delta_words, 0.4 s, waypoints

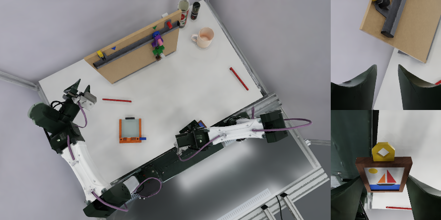R 178 906 -5, 1 100 1, -61 0 79, 72. L -321 650 183, 37 24 90, 61 67 -43, 36. Camera 958, 1 99 12, 100 -1 0

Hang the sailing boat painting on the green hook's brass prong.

R left 68 up 12 away 22 tipaway 7 cw 16 tipleft 22 close 41 L tipaway 0 close 1
